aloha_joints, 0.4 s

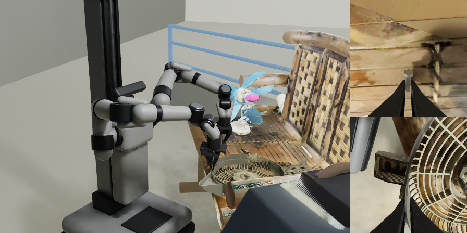R joints -103 26 -76 -96 23 36 -80, 452 35 91, -4 2 -100, 91 41 -3, 6. L joints -55 118 -53 -117 -17 -58 -55, 281 410 23, -1 -1 -100, -62 78 0, 7. Torso joints 80. Base. Camera 1213 -1212 834, -57 75 -34, 80 61 0
[-0.953, 2.059, -0.928, -2.043, -0.304, -1.014, -0.964, 0.08, -1.793, 0.453, -1.327, -1.684, 0.393, 0.628, -1.395, 0.06, 0.080, 0.000, 0.000, 0.000]

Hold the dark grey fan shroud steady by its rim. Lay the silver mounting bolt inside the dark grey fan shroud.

[-0.938, 2.105, -0.725, -2.115, 0.131, -0.747, -1.313, 0.02, -1.793, 0.453, -1.327, -1.684, 0.393, 0.628, -1.395, 0.00, 0.080, 0.000, 0.000, 0.000]
